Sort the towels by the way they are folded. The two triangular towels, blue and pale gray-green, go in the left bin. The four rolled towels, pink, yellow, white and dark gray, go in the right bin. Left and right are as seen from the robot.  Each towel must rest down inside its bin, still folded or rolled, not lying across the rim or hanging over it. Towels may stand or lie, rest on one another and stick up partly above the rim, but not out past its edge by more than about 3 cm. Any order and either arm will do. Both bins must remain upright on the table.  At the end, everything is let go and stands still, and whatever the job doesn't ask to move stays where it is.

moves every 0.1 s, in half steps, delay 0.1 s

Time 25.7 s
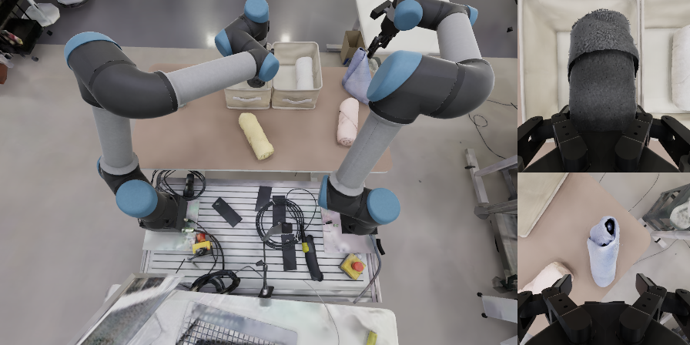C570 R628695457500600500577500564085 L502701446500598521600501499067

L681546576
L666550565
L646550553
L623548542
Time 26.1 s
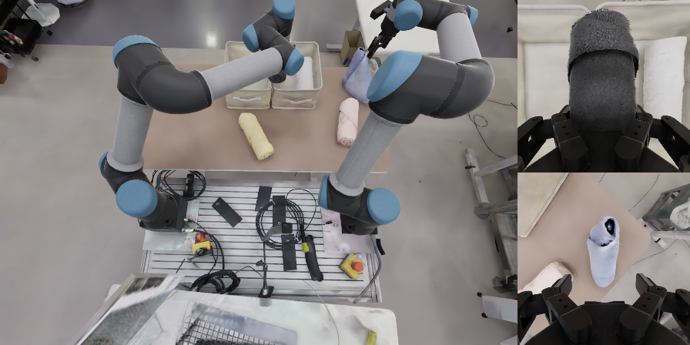C570 R628695457500600500577500564085 L523706456500598521600500499067

L598540530
L570532520
L546522512
L528512507
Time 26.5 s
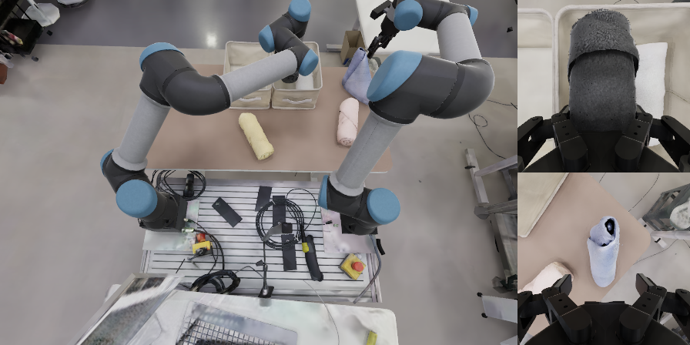C570 R628695457500600500577500564085 L536711460500598521600500500067

L514508503
L507504502
L504502502
hold
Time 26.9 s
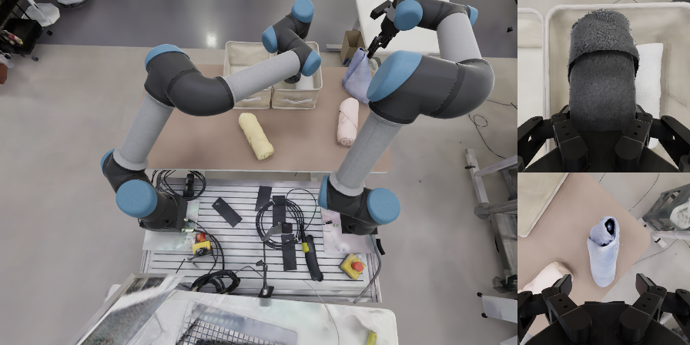C570 R628695457500600500577500564085 L538712461500598521600500500067

hold
hold
hold
hold
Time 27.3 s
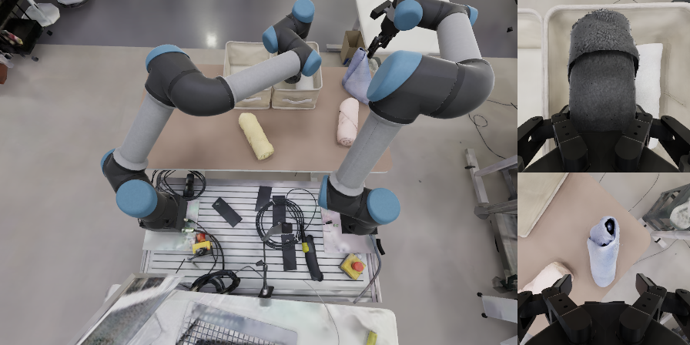C570 R628695457500600500577500564085 L538712461500598521600501499066

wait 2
R500512500 L500510500
R503524500 L500520500
R503536500 L500530500
R503546500 L500538500
R503550500 L500542500
R503552500 L500544500
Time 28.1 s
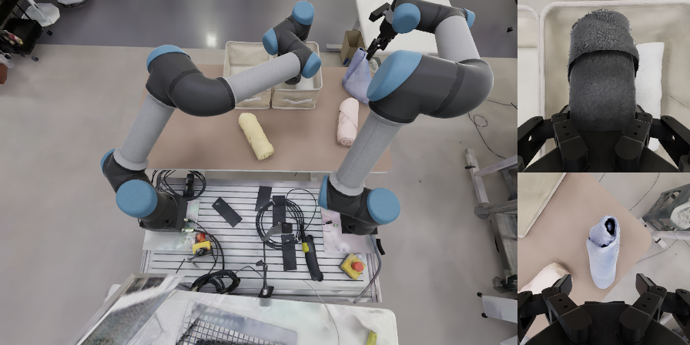C570 R628698457500600500577500564085 L539715461500598521600500499066

R503554500 L500546500
R503550500 L499544499
R503552500 L499544499
R503552500 L499544499
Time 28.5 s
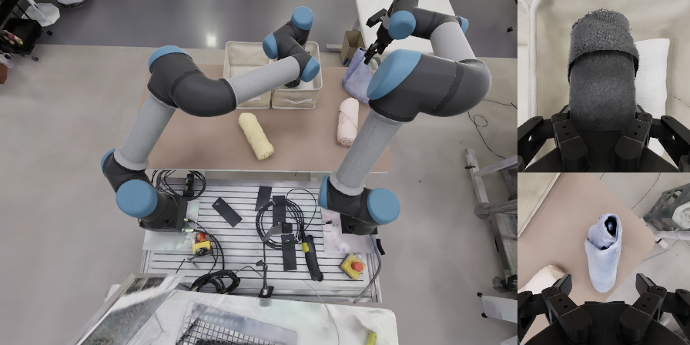C570 R628704457500600500577500564085 L539720461500598521600500499066

R503552500 L499546499
R504554499 L499546499
R503554497 L499548499
R503554497 L499548499
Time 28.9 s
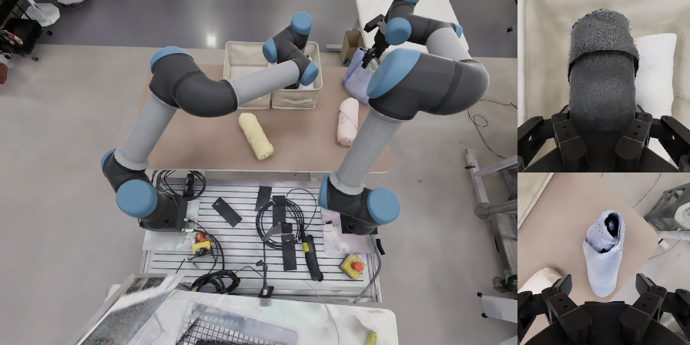C570 R628709458500600500577500564085 L539724461500598521600500499066

R503554497 L497548500
R501550499 L497544500
R503552500 L497544500
R503552500 L497544500
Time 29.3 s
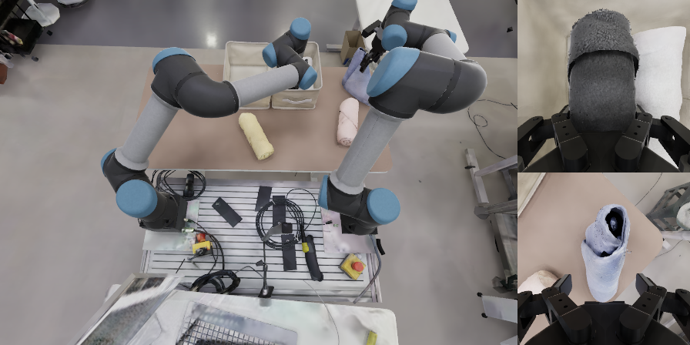C570 R628715458500600500577500564085 L539729461500598521600500499066

R503552500 L496546498
R503554497 L496546498
R503554497 L496548498
R503554497 L496548498
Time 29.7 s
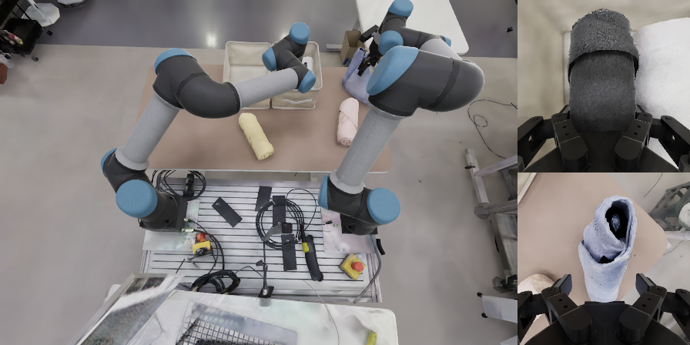C570 R628721458500600500577500564085 L539734461500598521600500499066

R503554497 L496548498
R501550499 L496546498
R501538499500502500460 L496536498500500500514
R501526499500502500460 L496526498500500500512
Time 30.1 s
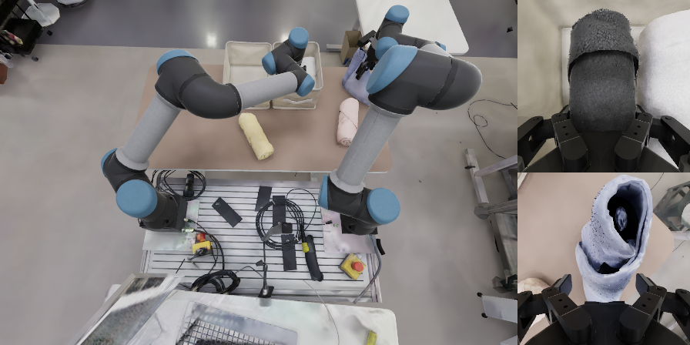C570 R628727458500600500577500564085 L539739461500598521600500499066

R501518499500502500460 L496518498500500500512
R501512499 L496514498499500501512
R501508499499500501460 L497510497499500501510
R502506496499500501460 L499508499
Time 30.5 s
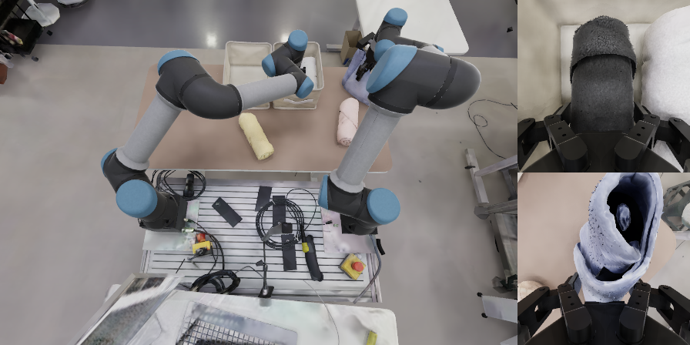C570 R628729458500600501577499564058 L539741461500598521600500499078

R502502496497500500460 L499502499
R502494496497500500460 L499498499
R502482496497500500460 L499488499
R502472496 L499478499
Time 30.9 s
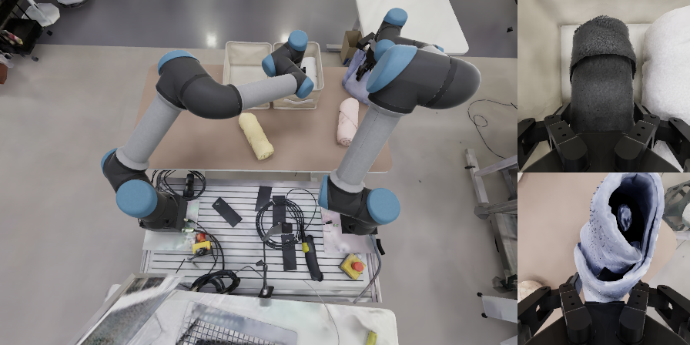C570 R628729458500600500577500564057 L539741461500598521600500499078

R501460499 L499470499
R501450501 L500460500
R501444501 L501452501
R501442501 L503446503
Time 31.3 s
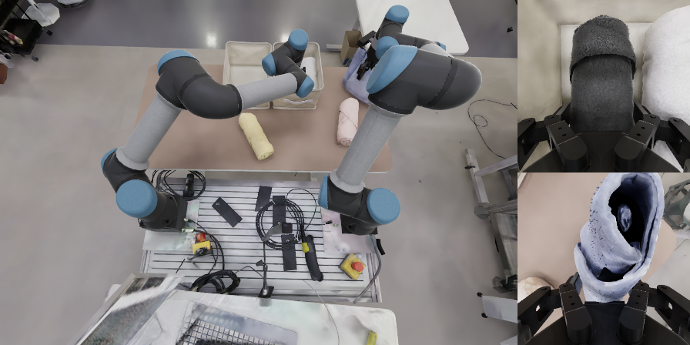C570 R628726457500600499577501564057 L538740461499598520600501499078

R501440501 L503442503
R501444501 L503444503
R501442501503508500490 L503442503
R501442501503514500490 L503442503
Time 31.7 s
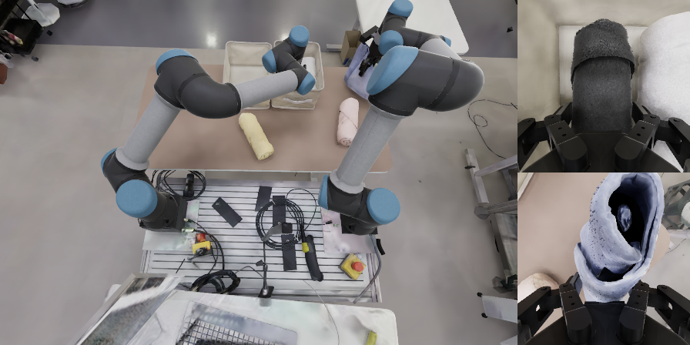C570 R628720457500600499577501563057 L538736461498598520600502499078

R501440501503520500490 L503442503
R503442503501524499490 L503442503
R503442503501530499490 L503442503
R503440503501534499490 L503442503
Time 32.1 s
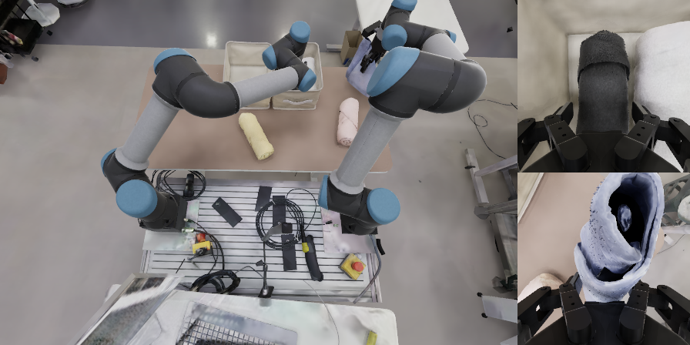C570 R628715457500600499582501558057 L538732461499598520600502499078

R501442501501538499490 L503442503
R501440501501540499490 L503442503
R501440501501540499490 L504442502
R501440501501540499490 L504442502
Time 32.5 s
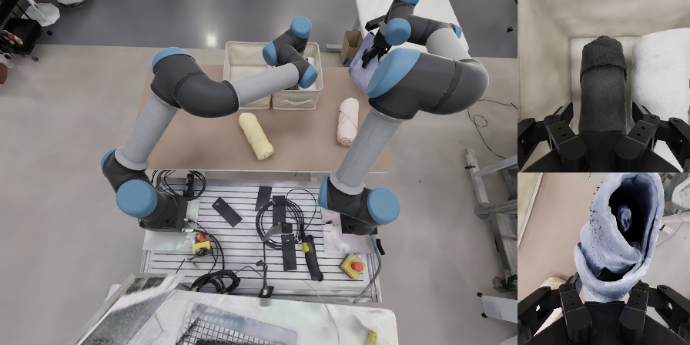C570 R628709457500600499589500545057 L538727461499598520600502499078

R501440501503540500490 L504442502
R500440500503542500490 L506442503
R500440500503540500490 L506442503
R500440500501542499490 L507442502
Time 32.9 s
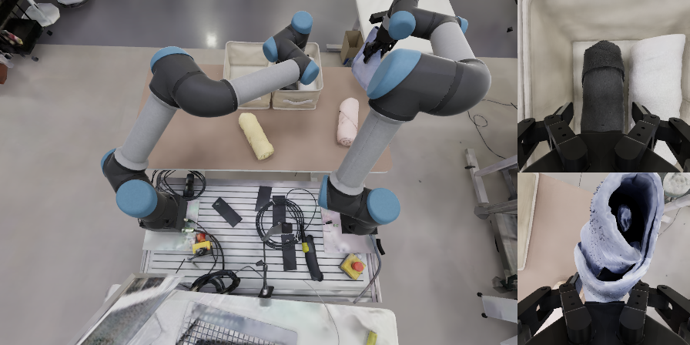C570 R628703457500600499596500529057 L538723461499598520600502499078

R501440501500542500490 L506442500
R501440501500540500490 L506442500
R501440501501540499490 L506442500503500497507
R501440501501540499490 L506442500503500497507
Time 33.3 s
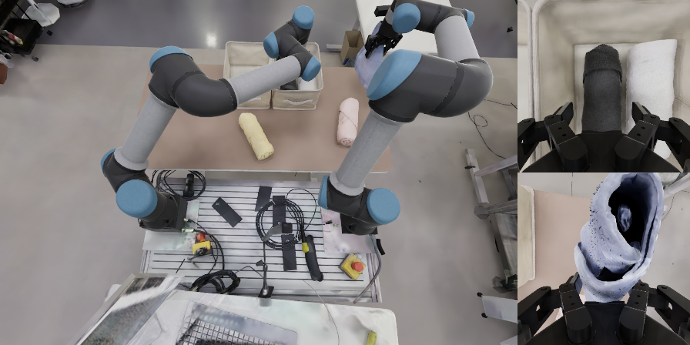C570 R628697457500600499599500512057 L539718461499598520600502499078

R500452500501532499490 L506452500501500499507
R500464500503522500490 L504460502501500499507
R500474500503512500490 L503468500
R500482500503506500490 L503474500
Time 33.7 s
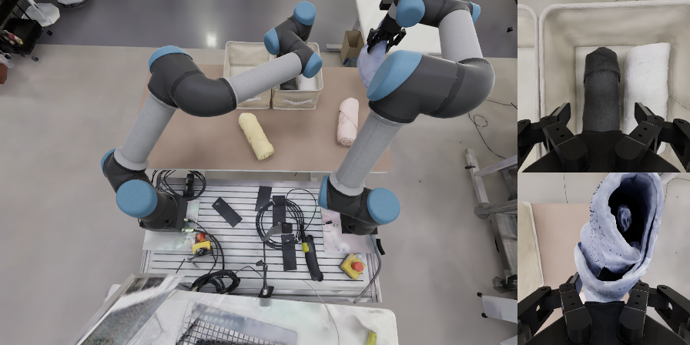C570 R628693457500600499600500499057 L539715461499598521600502499085

R500486500 L503478500
R500486500 L503480500
R501488499 L503482500
R503492500 L501486501
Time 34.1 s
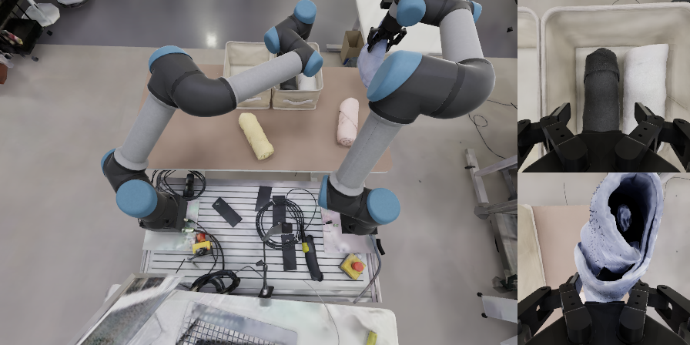C570 R628692457500600500600500497057 L539713461499598521600501499085

R503494500 L500490500
L500496500
hold
hold
